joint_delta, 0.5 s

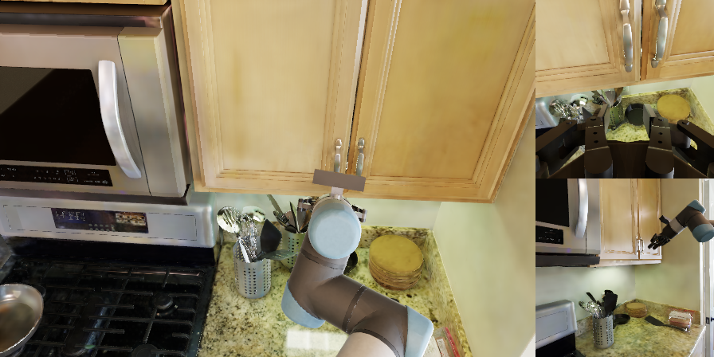R joints -211 -103 104 -145 -67 -11, 581 -82 579, 85 -6 -53, -11 -99 -7, 39. Camera -117 -5 1166, 80 7 -60, 8 -100 0

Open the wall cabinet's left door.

R482567458376574473495
